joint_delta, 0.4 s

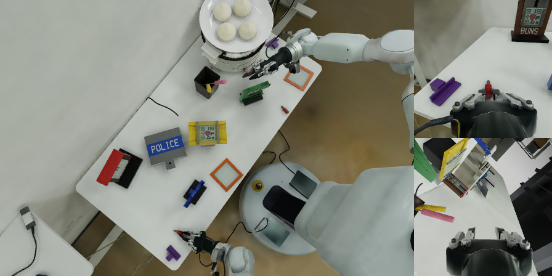R joints 1 34 -77 54 -60 4 83, 541 -242 278, 34 93 13, -65 13 75, 42. L joints 48 -23 51 -101 -71 -38 -54, 389 417 12, 82 30 -49, 34 -94 0, 14. Camera 434 161 1176, 10 -13 -99, -80 -60 0

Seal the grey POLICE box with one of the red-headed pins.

R442480514516601535506501 L476544479423449537486486
